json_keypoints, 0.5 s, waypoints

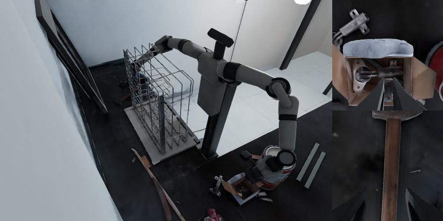R 428 -474 73, 28 -3 -96, 51 -84 17, 47. L 160 546 132, 2 -26 -96, -100 1 -2, 10. Camera 730 748 1033, -34 -63 -70, -88 47 0
{"right": {"points": [394.4, -470.2, 188.1, 410.3, -445.7, 67.0, 444.8, -502.1, 78.7]}, "left": {"points": [157.6, 577.3, 247.8, 144.5, 546.0, 131.6, 174.8, 545.7, 132.3]}}

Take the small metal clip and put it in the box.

{"right": {"points": [411.3, -463.3, 191.1, 427.3, -441.8, 69.3, 459.2, -500.6, 82.2]}, "left": {"points": [156.4, 577.8, 246.6, 147.1, 546.7, 130.6, 167.1, 546.5, 130.8]}}
